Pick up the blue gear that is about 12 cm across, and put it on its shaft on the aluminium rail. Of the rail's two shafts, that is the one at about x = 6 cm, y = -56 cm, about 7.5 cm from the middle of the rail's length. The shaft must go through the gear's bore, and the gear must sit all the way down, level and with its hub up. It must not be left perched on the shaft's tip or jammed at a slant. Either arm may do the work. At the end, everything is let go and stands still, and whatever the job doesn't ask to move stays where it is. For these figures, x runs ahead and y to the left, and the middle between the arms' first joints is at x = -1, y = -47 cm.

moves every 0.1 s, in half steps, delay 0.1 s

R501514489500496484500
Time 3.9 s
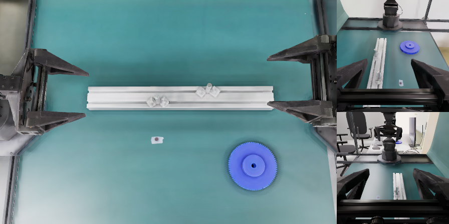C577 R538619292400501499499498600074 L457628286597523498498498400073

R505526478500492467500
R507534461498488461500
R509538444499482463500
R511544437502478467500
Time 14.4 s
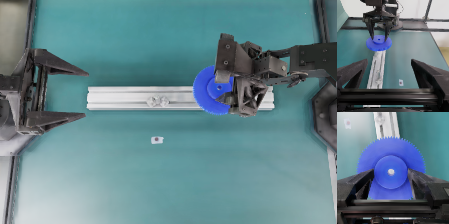C577 R523665304450587505515503599055 L457628286597523498498498400073

R481474513502504510490
R482478511502502510490
R482480509501502510490
R481482513501504510490
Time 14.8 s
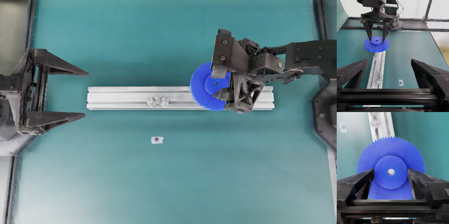C577 R522666306450586506517503599055 L457628286597523498498498400073

R481484513502502510490
R484480510502502510490
R485476508501502510490
R488474503501500510490
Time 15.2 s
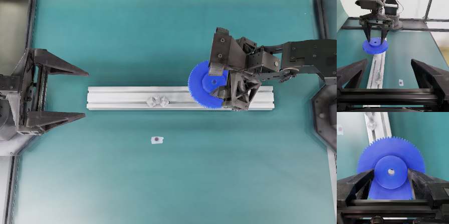C577 R521667308449586507518502598055 L457628286597523498498498400073

R488474501502500508490
R492476500502500508490
R491476498502500508490
R489474499500500508490
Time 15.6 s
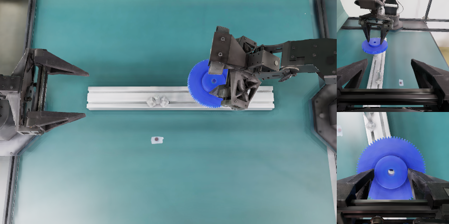C577 R521667308449586507519502598055 L457628286597524498498498400073

R491476498500498508490
R489476499500500508490
R490474501502500508490
R490474501502500508490
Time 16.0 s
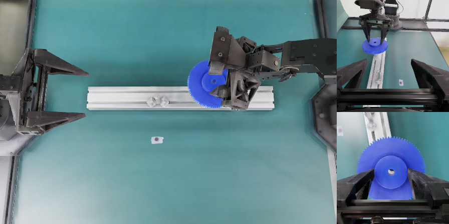C577 R521667308449586507518503598055 L457628286597524498498498400073

R489474499502500508490
R491478498500500508490
R489474499500500508490
R491476498502498508490
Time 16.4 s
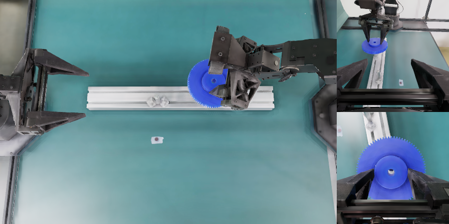C577 R520667308449586507519503598055 L457628286597524498498498400073

R491476498502498508490
R492476500502500508490
R491476498502498508490
R491476498500500508490
R491476498500500508490
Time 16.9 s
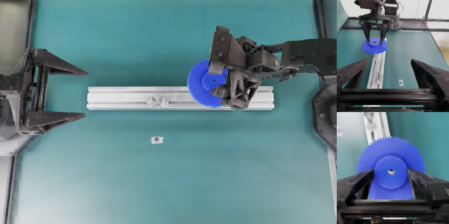C577 R520667308449585507519503598055 L457628286597524498498498400073

R491476498501498506490
R491478498501500506490
R491476498502498508490
R490474501502500508490
R489474499500500508490
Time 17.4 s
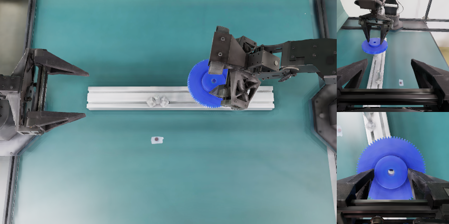C577 R521667308449586508519502598055 L457628286597524498498498400073

R489474499500498508490
R489480499502498508490
R489486499501500506490
R492490500
R491490498501500504490
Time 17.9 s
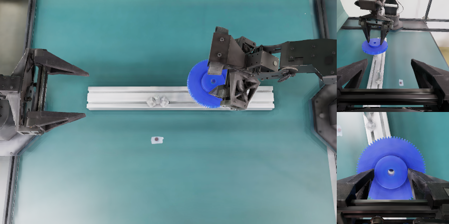C577 R520668308449586507518503598055 L457628286597524498498498400073

R491488498
R493488498
R491482498500498506490
R491480498500500506490
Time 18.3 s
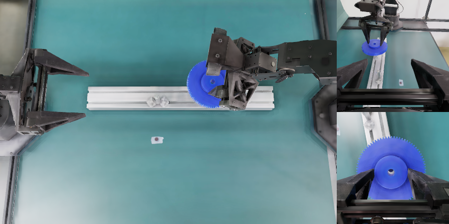C577 R520669308450586507518502598055 L457628286597524498498498400073

R493482498
R493480498501500506490
R493480498501500506490
R493478498501500506490
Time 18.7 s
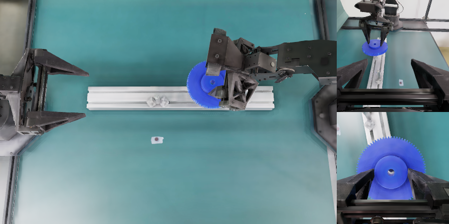C577 R520670308450586507519503598055 L457628286597524498498498400073

R493478498501498506490
R491478498502498508490
R491478498500498508490
R493480496500498506490
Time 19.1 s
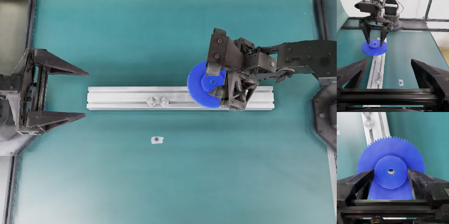C577 R520670308450586507519502598055 L457628286597524498498498400073

R493480498500500506490
R493478498501500506490
R494478500501500506490
R493478498501500506490
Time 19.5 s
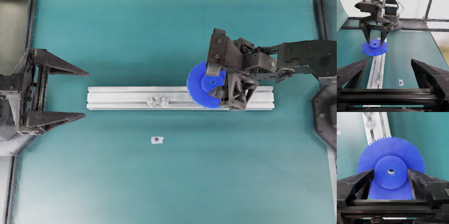C577 R520670308450586507518503598055 L457628286597524498498498400073

R491480498501500506490
R493480498501500506490
R491478498500498508490
R491476498500500508490
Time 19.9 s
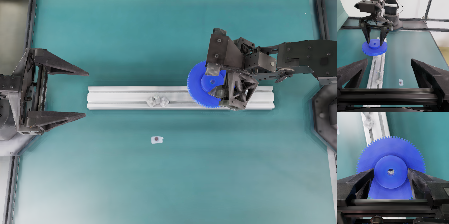C577 R520670308450587507519502598055 L457628286597524498498498400073

R491476498500500508490
R491478498502500508490
R493478498502500508490
R493478498501500506490
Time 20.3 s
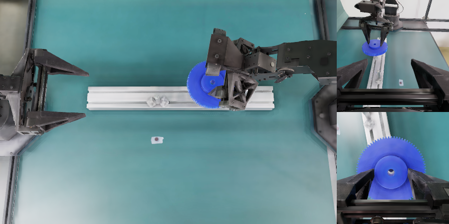C577 R520670308450586507519502598055 L457628286597524498498498400073

R493478498500498506490
R491476496500498508490
R493478498500500506490
R492476500502500508490
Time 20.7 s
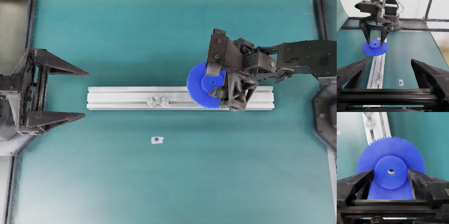C577 R520670308450586507518503598055 L457628286597524498498498400073

R494478500501500506490
R493482498501500506490
R493486498
R493488498
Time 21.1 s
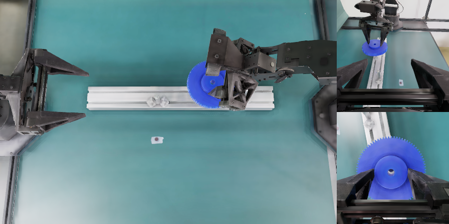C577 R520670308450587507519502598055 L457628286597524498498498400073

R493488498501500504490
R494488500
R493492498
R493498498
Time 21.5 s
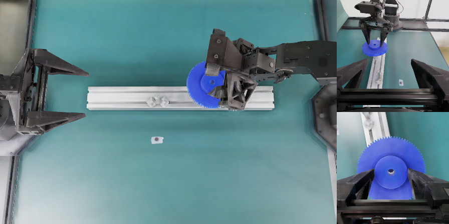C577 R520670309450586508519502598055 L457628286597524498498498400073

R500500500500500500490
R500500500
R500494498
R500488500
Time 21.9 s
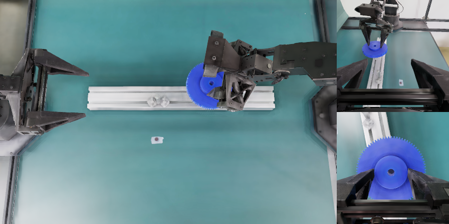C577 R520672308451587507519502598055 L457628286597524498498498400073

R498484499
R500490498
R502496500500500502490
R502498500500500500490
R502500500
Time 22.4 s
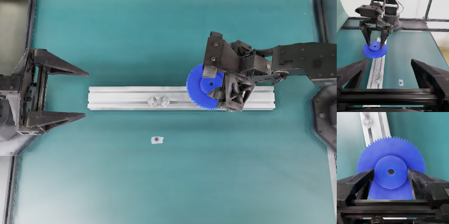C577 R520673308452587507519502598055 L457628286597524498498498400073

R502506500500500498490
R500502500
R500502500
R498502500500500500490
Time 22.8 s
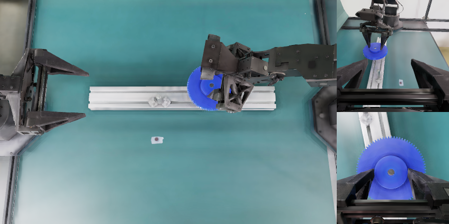C577 R520676308454589507519502598055 L457628286597524498498498400073

R498500500
R498500500
R496500501500500502490
R494498501
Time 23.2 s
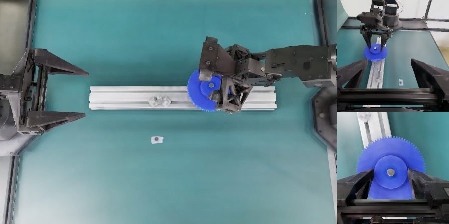C577 R521679308456590507519502598055 L457628286597524498498498400073

R494500501500500502490
R494498501
R496498501
R496498501500500502490
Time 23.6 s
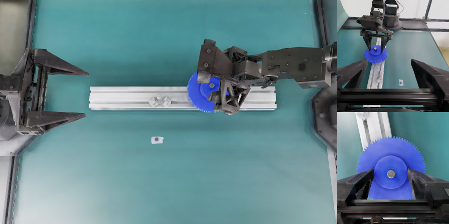C577 R520681308457590506519502598055 L457628286597524498498498400073

R500504500
R500500500
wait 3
R500500500500500500514
R500500498500500500514
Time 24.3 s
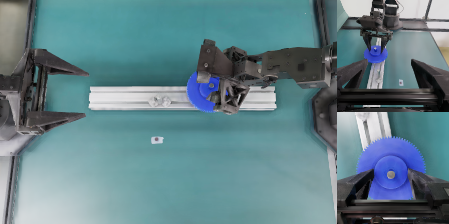C577 R520681308457590506519502598056 L457628286597524498498498400073

R502500500500500500513
hold
hold
R504500499
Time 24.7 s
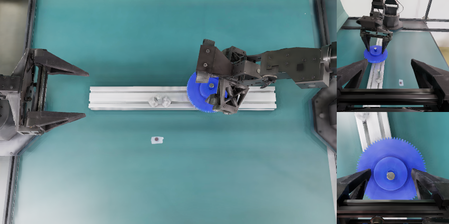C577 R520681309457590507519502598068 L457628286597524498498498400073

R503500497
R503482497500500502506
R504464499501500506506
R506438499501500510500
R505414497501498514500
R514394497502500516500
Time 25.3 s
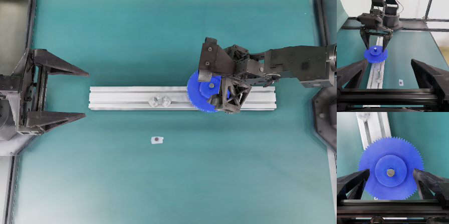C577 R521678308456590507519502598074 L457628286597524498498498400073

R519386495502500516500
R526388496502500518500
R528396495502500518500
R527414493502498518500
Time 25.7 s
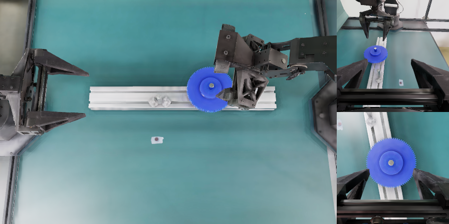C577 R525663308451587507519502598074 L457628286597524498498498400073

R531434492502498516500
R524458496501500512500
R512474497500500508500
R506484499
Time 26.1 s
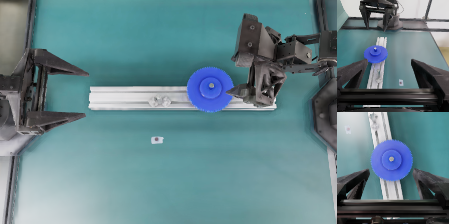C577 R529655307446584508518503598074 L457628286597524498498498400073

R503486497
R502484500
R501484498
R502486500
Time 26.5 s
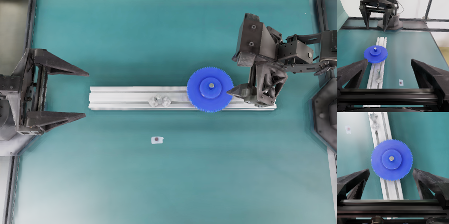C577 R529655307446584507518503598074 L457628286597524498498498400073

R502486500
R502484500
R501484498
R502484500
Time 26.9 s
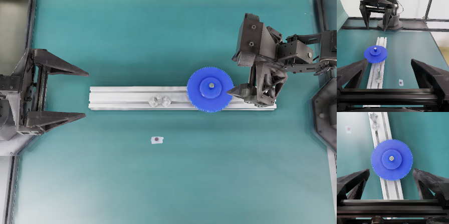C577 R529655307446584507518503598074 L457628286597524498498498400073

R502486500
R501486498
R502484500
R502486500
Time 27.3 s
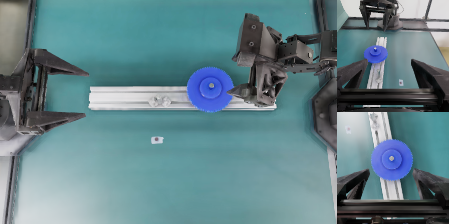C577 R529655307446584507518503598074 L457628286597524498498498400073

R502486500
R502484500
R502486500
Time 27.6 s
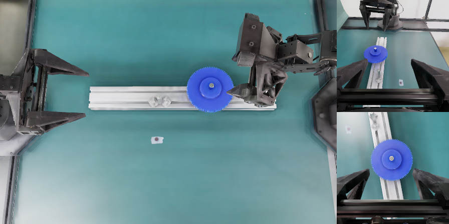C577 R529655307446584507518503598074 L457628286597524498498498400073

R502486500
R502486500
R501486498
R501486498
R501484498
R501486498
R500486500
R501484498
R502484500
R501486498
R502486500
R501486498
R502486500
R501486498
R501486498
R501484498
R502484500
done
